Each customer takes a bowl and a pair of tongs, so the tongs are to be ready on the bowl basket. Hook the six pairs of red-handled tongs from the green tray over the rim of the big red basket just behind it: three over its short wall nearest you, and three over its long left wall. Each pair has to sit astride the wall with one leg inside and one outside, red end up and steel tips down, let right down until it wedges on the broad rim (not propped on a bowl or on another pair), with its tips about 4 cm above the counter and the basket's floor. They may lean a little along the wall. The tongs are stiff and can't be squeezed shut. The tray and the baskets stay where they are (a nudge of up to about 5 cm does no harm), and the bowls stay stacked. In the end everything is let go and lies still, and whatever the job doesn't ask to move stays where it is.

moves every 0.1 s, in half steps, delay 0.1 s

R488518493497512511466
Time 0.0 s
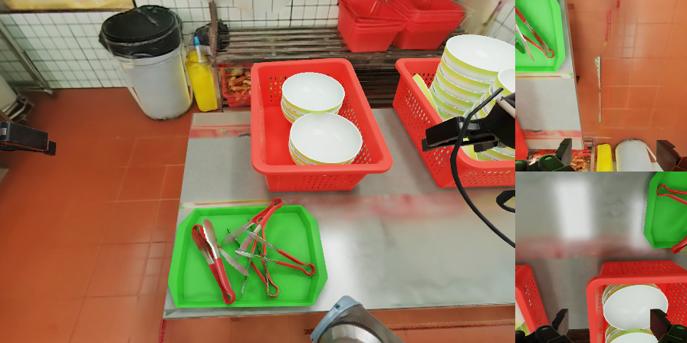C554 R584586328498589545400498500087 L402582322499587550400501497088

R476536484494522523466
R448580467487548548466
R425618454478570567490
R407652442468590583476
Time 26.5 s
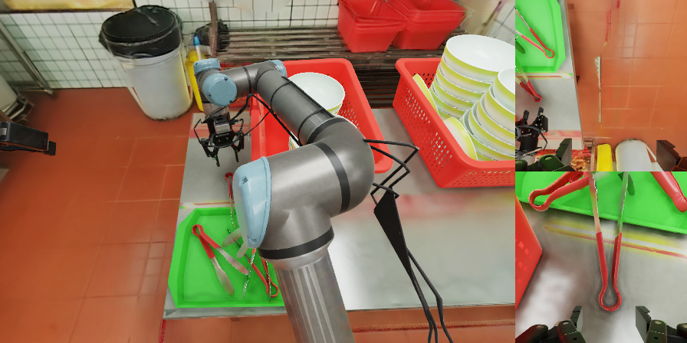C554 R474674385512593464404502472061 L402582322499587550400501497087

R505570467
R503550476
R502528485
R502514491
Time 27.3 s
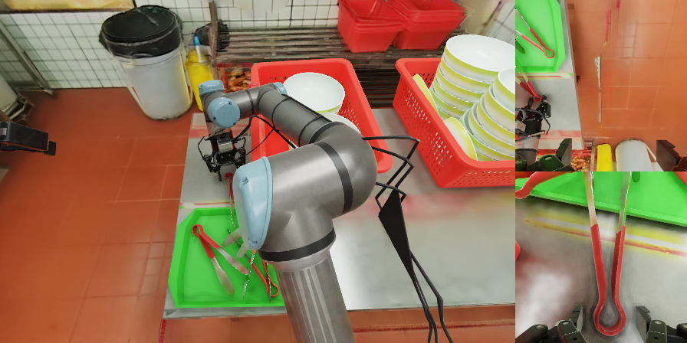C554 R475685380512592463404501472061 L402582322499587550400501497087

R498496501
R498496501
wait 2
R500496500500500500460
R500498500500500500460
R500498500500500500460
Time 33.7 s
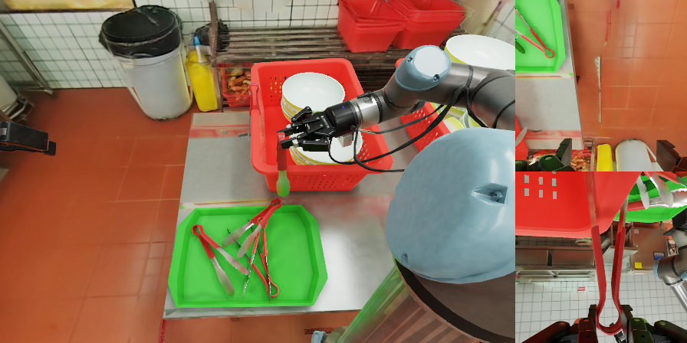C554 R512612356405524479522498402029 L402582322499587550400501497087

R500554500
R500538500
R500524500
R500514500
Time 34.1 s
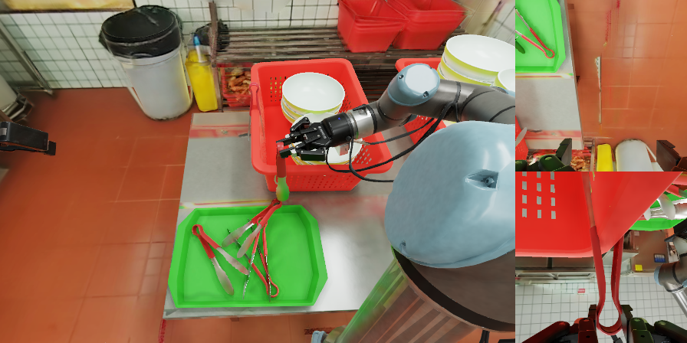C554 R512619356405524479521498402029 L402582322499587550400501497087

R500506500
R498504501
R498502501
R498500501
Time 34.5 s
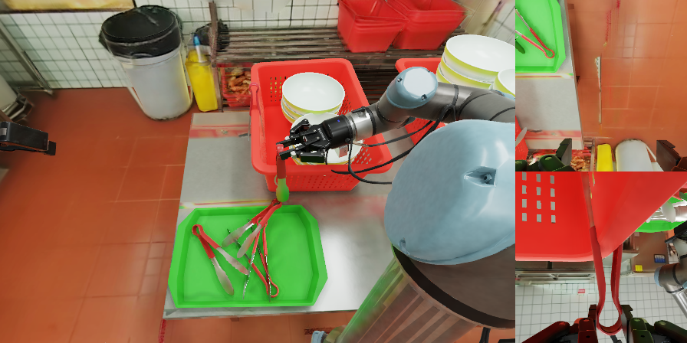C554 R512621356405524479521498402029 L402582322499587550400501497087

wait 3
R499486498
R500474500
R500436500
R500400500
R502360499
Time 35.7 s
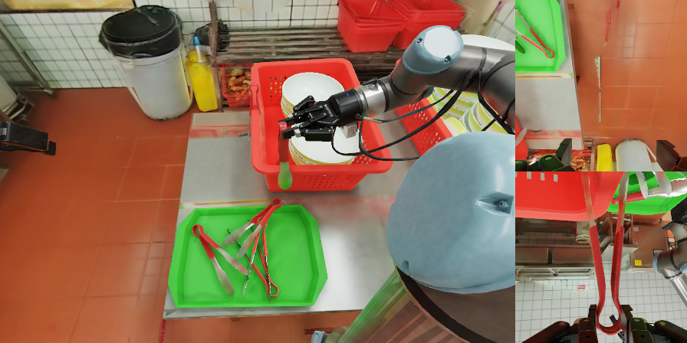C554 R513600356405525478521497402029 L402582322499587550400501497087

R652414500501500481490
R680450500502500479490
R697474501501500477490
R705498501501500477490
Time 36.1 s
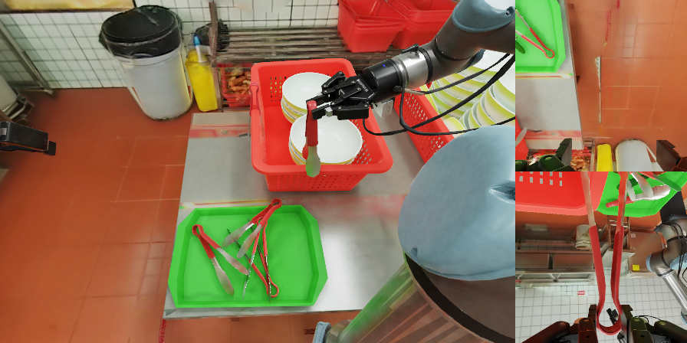C554 R530588357407531479521496402029 L402582322499587550400501497087

R707512502501500477490
R678558501500500479490
R649600501501500483490
R602636500500500487490
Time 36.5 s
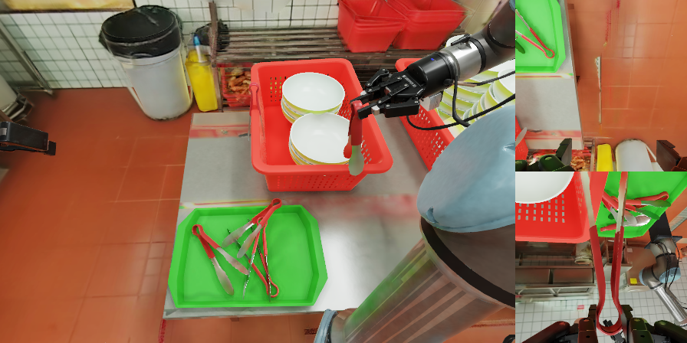C554 R553590357411540479521494402029 L402582322499587550400501497087

R565660499500502492490
R537654499
R518644499
R510616497
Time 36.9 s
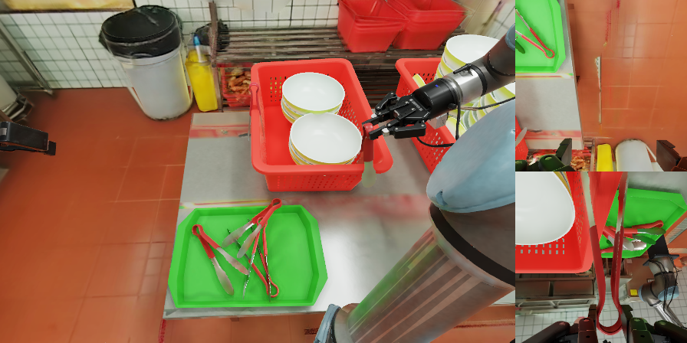C554 R563607357413544479520494402029 L402582322499587550400501497087

R506594498
R503568497
R503548497
R502530499
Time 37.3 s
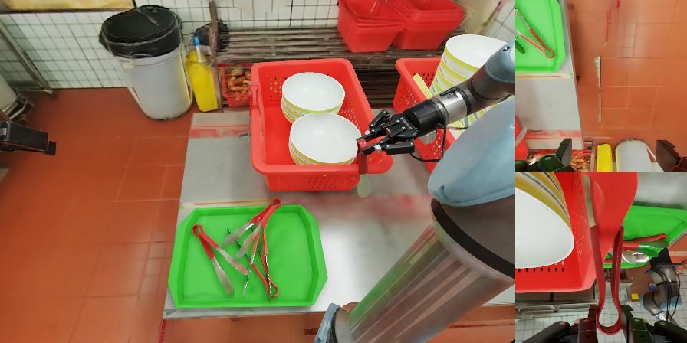C554 R563619357413544479520493402029 L402582322499587550400501497087

R502516499
R502508499
R502504499
hold
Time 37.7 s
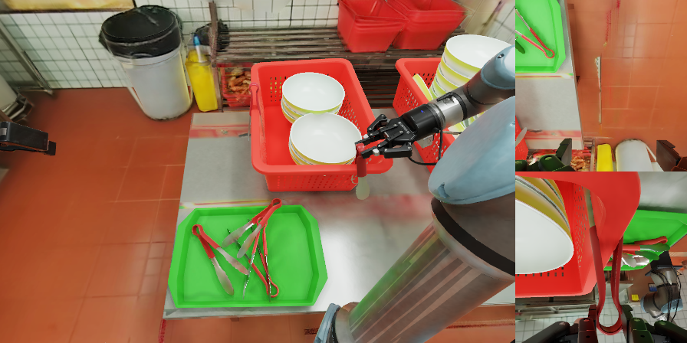C554 R563622357413544479520493402029 L402582322499587550400501497087

hold
R502502499500500500525 L524510503497506503466
R502502499500500500525 L545520505493512506466
R502500499500498500525 L595540511487522512466
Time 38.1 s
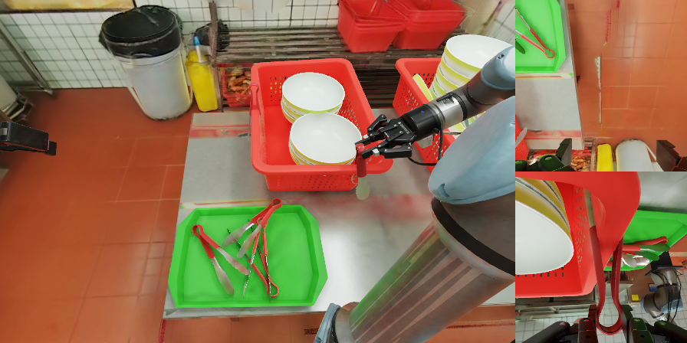C554 R564622357413544479520493402029 L403582322499587549400501497087

R500500500500498500525 L637560517484528515490
R506486500500500500523 L671576522482532516478
R511472501500500500507 L692586521480534516493
R526438488483514486500 L701594523480534516500
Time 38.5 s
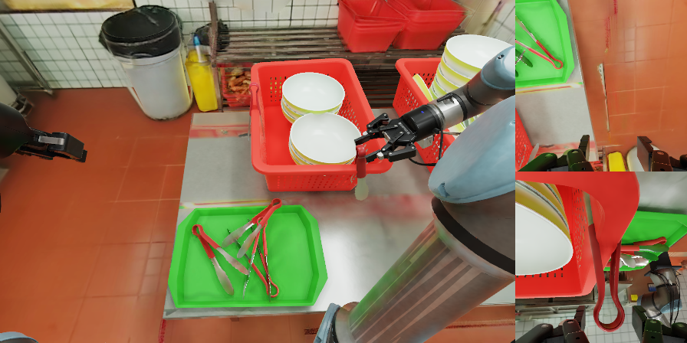C554 R564622357413544479520493402054 L414587323499589545400496506053

R541408475467528472500 L705598522479534515500
R549390454447552455500 L707602523481534514500
R552384438433570443500 L707606523481534514500
R552388422426588435500 L706610524483534512500
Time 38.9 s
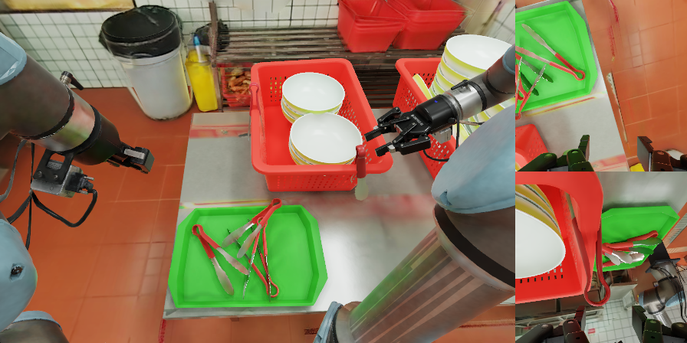C554 R568613354415550482509480402054 L441600327500593536403491523054

R551396412423600431500 L704614524483534512500
R550402401426610435500 L700620526483534512500
R550406395428616436500 L697624524482534510500
R549410393437620444500 L694628527484534509500
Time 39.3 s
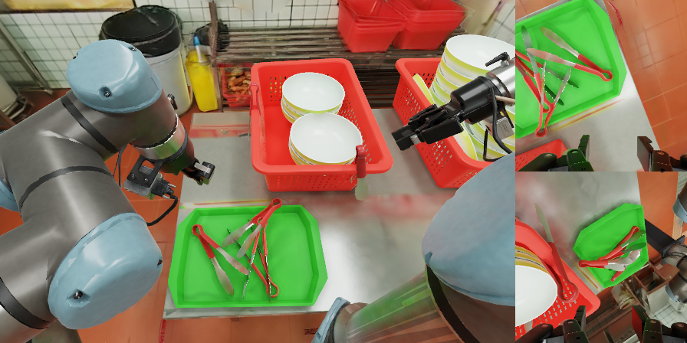C554 R574602346426566492470456415054 L463612330499595530407488535054

R549414393443620448500 L688636527483534507500
R541428408456602459500 L680646527483534507500
R535440423467582468500 L670656530483534507500
R522460447481556479500 L647664529483532507500
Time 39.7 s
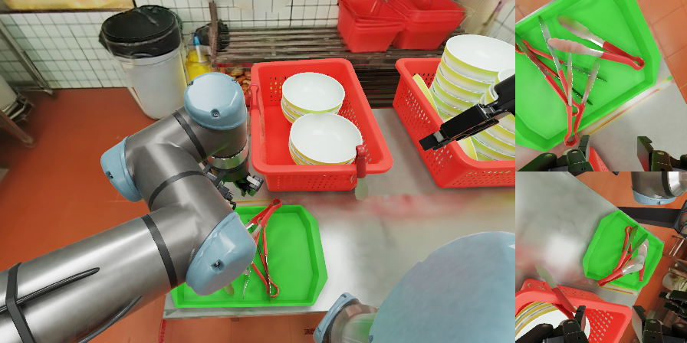C554 R581590332445583506423452459054 L488629334500597523414488550054

R514474469490534488500 L626670529485532505500
R506486484496518493500 L589650523487524504500
R502492491499508496500 L560626519490520503500
R501496496 L535586512494512502500
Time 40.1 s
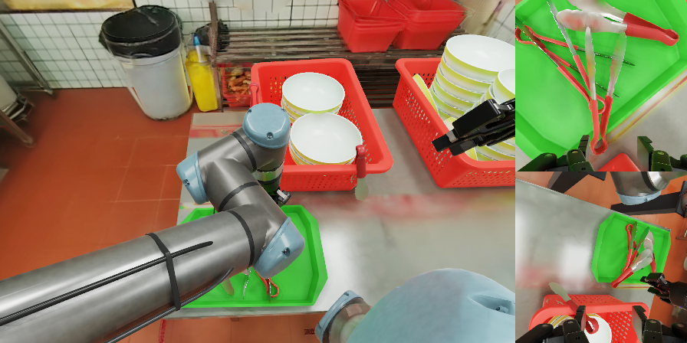C554 R583586327452587510414455477054 L504649337500599516422490561054

R499496498 L519552507496508501500
L507528504
L502516501
L500508500
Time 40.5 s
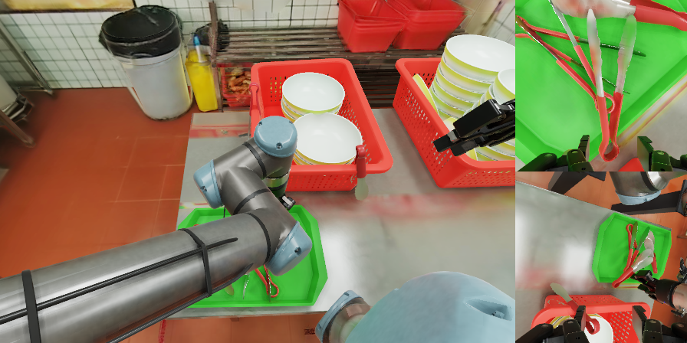C554 R583586327453587510413456478054 L507656338500599514424490565054

L498504501
hold
hold
hold
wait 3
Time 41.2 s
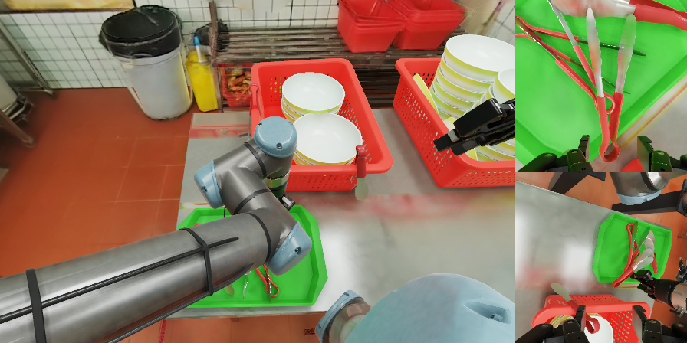C554 R583586327453588510413456477054 L507657338500599514425491565054

hold
L501524504500498500507
L502546506500498500507
L502582512500498500507
L501610516500498500507
L501612516
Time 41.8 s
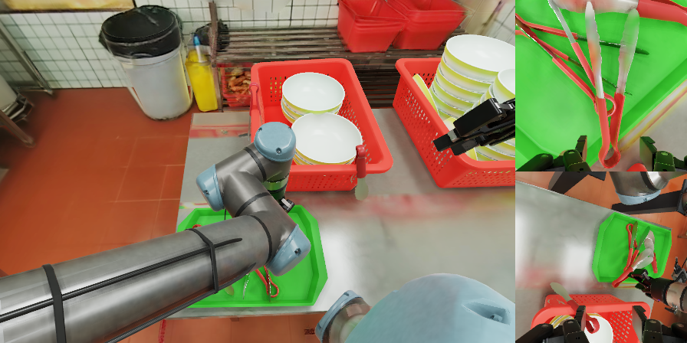C554 R583586327453588510413456477054 L507662339500599514424491565060

L500604515
L499578511
L500556506
L499534504
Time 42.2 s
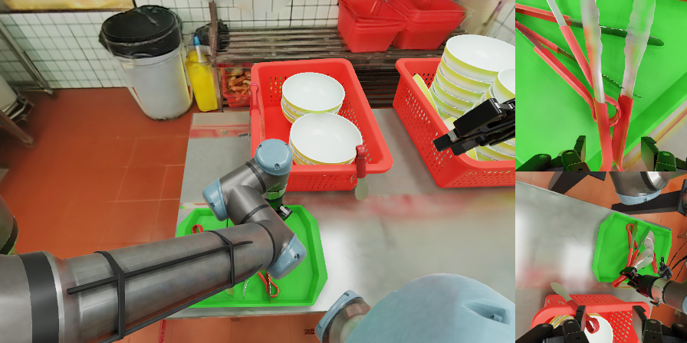C554 R583586327453588510413456477054 L507675341500599514424491564061

L501520502
L501510502
L501504502
hold
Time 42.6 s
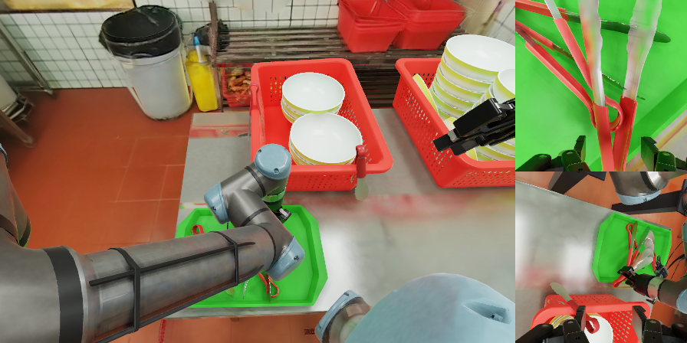C554 R583586327453588510413456477054 L507678341500599514424491564061

hold
hold
hold
L502498499500500500460
L502498499500500500460
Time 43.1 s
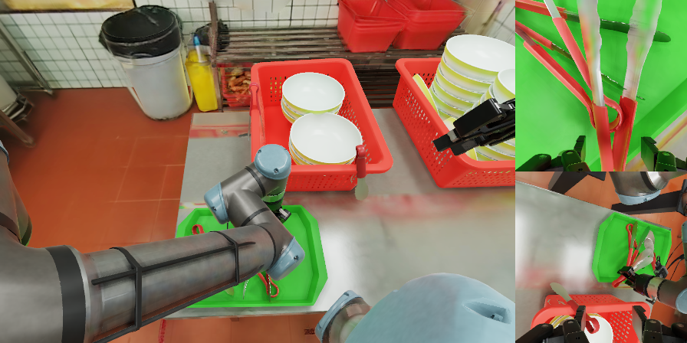C554 R583586327453588510413456478054 L507678342499599514424491564061

L502498499500500500460
hold
L499498498500500500460
L499498498500500500466
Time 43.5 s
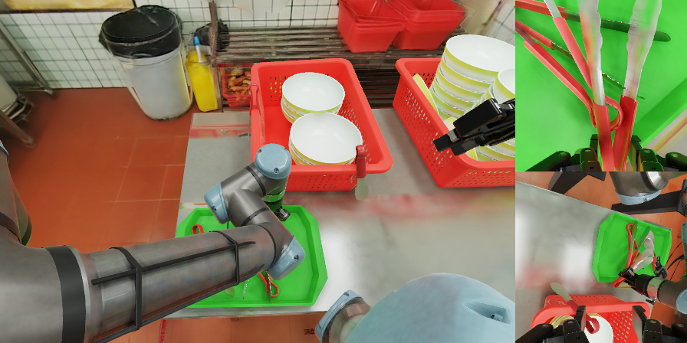C554 R583586327453588510413456478054 L507678342500599514424491564033

L501488496500500500469
L501476496500500500469
L505438482500500500469
L508402472
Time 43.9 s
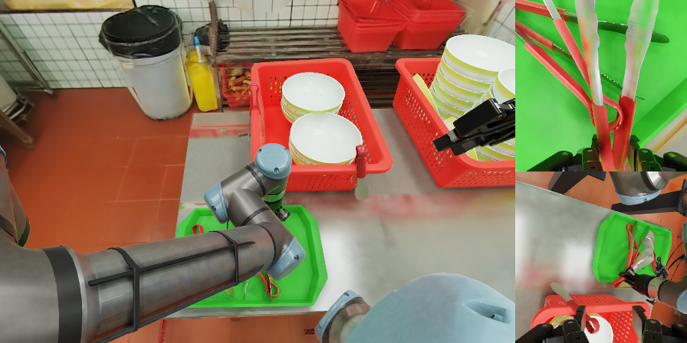C554 R583586327453588510413456478054 L507677341499599514424490564031

L516358456508508485490
L522324441515514473490
L531300430527522450490
L537288420534530433490
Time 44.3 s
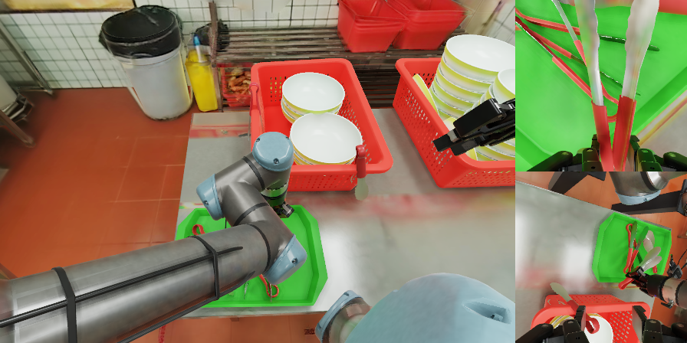C554 R583586327453588510413456478054 L508665338502599515425492565031

L549280419546534415490
L555276419554538402490
L563278425563540396490
L567280430570540391490
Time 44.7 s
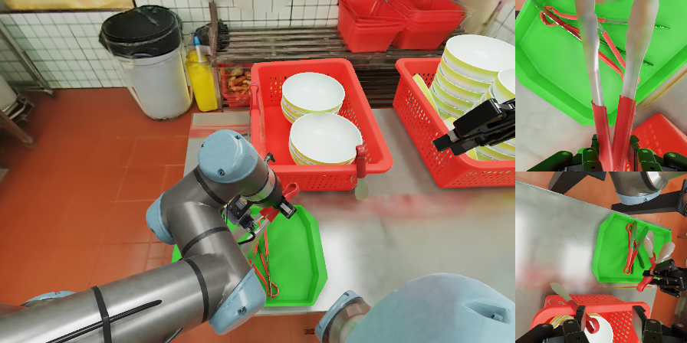C554 R583586327453588510413456478054 L515636328538587530434503575031

L571290445572538393490
L573300457575536396490
L584318500573534415490
L593332539572530433490
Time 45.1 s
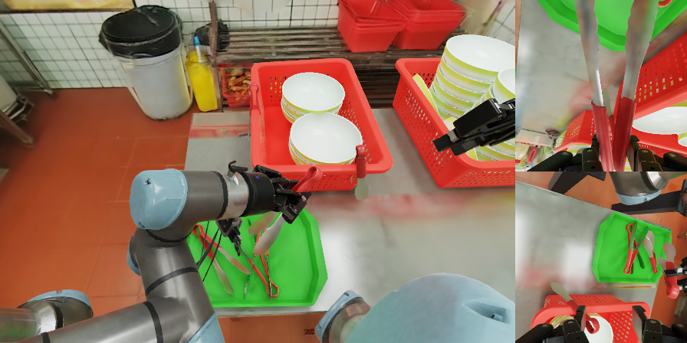C554 R583586327453588510413456478054 L523614322573556540448506585031

L588378599561522459490
L579416652550516479490
L557462683538510493490
L537494700527506500490
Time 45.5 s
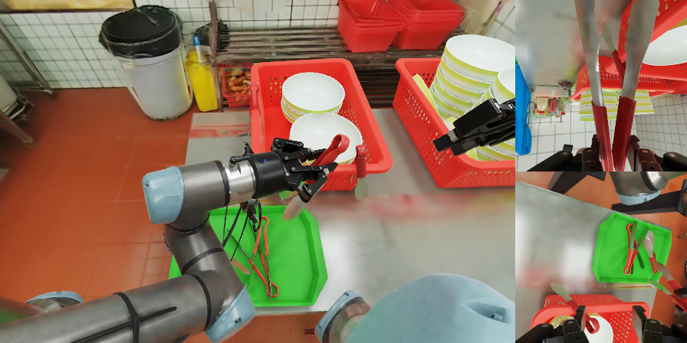C554 R583586327453588510413456477054 L535595331588522542459493591031

L519510674518504503490
L508516644511502503490
L502514596507502502490
L499510559
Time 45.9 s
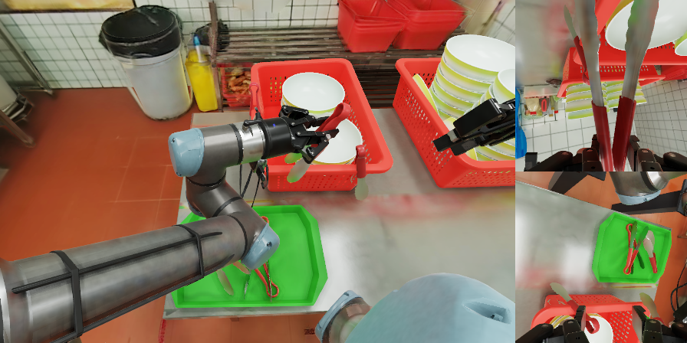C554 R583586327453588510413456477054 L539595352589519542461484591031

L499506532
L498504515
L498502507
hold
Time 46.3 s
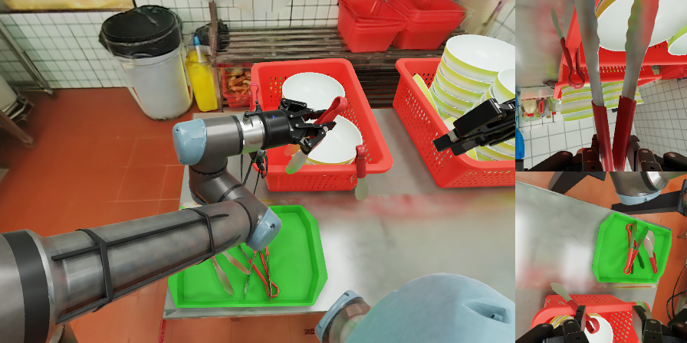C554 R583586327453588510413456477054 L539595358589518541461483591031

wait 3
L499516498
L500532500502498499490
L500576500
L502616499
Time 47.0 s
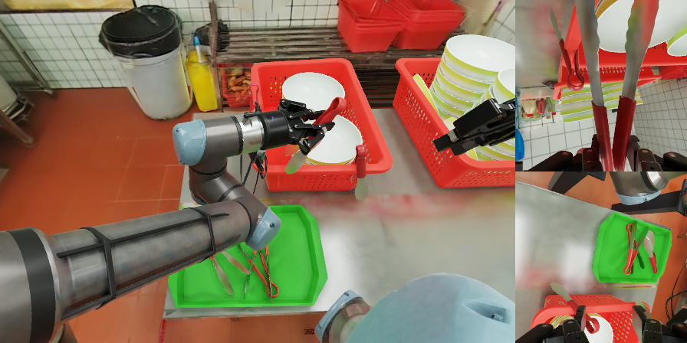C554 R583586327453588510413456477054 L539596358589518541461483591031

L502648499
L501666498
L501658498
L501644498
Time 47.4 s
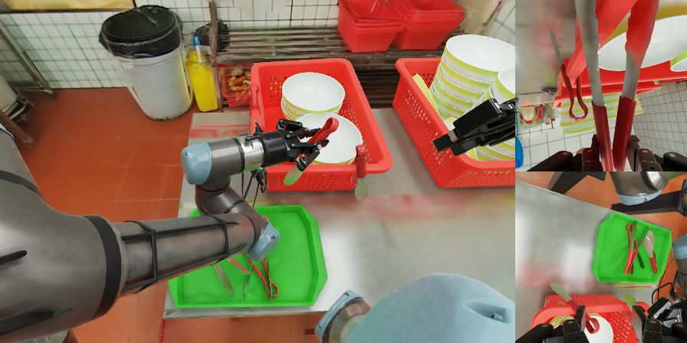C554 R583586327453588510413456477054 L539613358589518542461482590031

L501618498
L499596498
L499568498
L499548498
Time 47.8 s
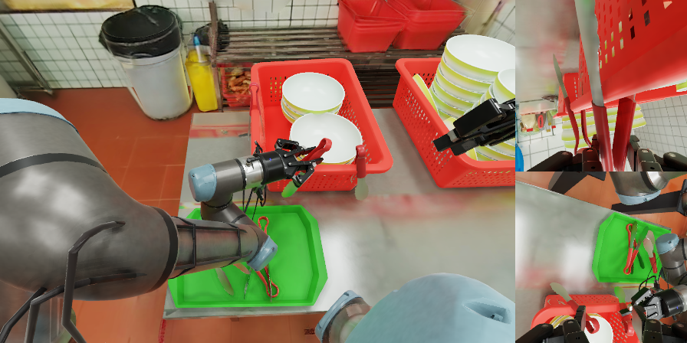C554 R583586327453588510413456477054 L539628358589518542461482590031

L501530498
L501516498
L501510498
L501506498
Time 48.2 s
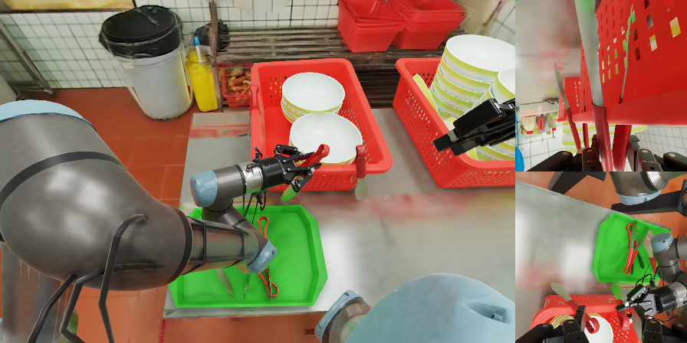C554 R583586327453588510413456477054 L539632358589518542461482590031

hold
hold
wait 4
L500500500501500502523
L500498500501500502523
